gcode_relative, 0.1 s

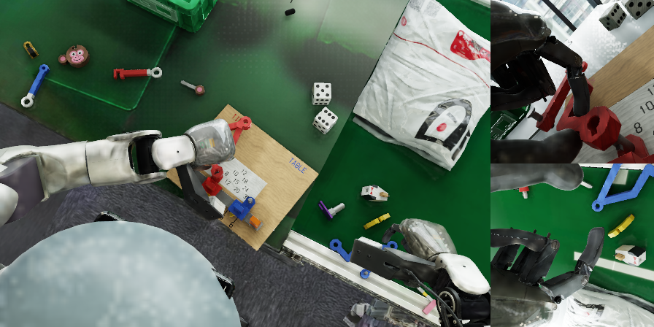R 365 -287 142, -26 17 -95, 90 40 -17, 37, tips 93 96 104, 39 148 135, 15 103 70, -4 109 76, -20 104 68. L 383 112 63, 15 17 -97, -75 67 0, 11, tips 91 -112 95, 40 -131 129, 15 -102 70, -3 -112 70, -17 -107 70. Camera 141 -94 1157, 24 13 -96, 47 -88 0

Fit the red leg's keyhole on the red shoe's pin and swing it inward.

T1 G91 G1 X0.0 Y0.0 Z0.0 A0.0 B0.0 C0.0 S40.9
T2 G91 G1 X-0.4 Y-0.1 Z-1.3 A0.0 B0.0 C0.0 S0.0
